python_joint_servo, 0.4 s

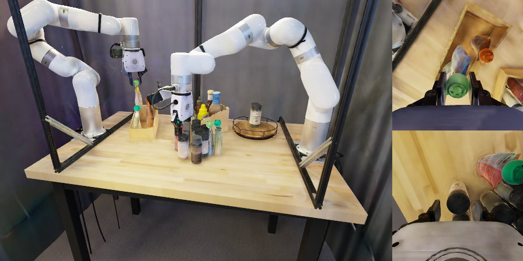R joints -13 32 37 84 -23 59 49, -171 17 134, 0 0 -100, 96 -29 0, 58. L joints 18 -51 6 30 5 80 -106, 110 329 265, 0 0 -100, 63 -77 0, 31. Camera -1010 -186 502, 91 16 -39, 17 -98 0
right.servo_j([-0.231, 0.557, 0.654, 1.469, -0.410, 1.037, 0.851])
right.gripper.move(0.058)
left.servo_j([0.322, -0.884, 0.105, 0.529, 0.082, 1.397, -1.857])
left.gripper.move(0.031)

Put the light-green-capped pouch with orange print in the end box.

right.servo_j([-0.240, 0.575, 0.659, 1.456, -0.424, 1.018, 0.777])
right.gripper.move(0.059)
left.servo_j([0.345, -0.881, 0.096, 0.376, 0.081, 1.250, -1.904])
left.gripper.move(0.000)
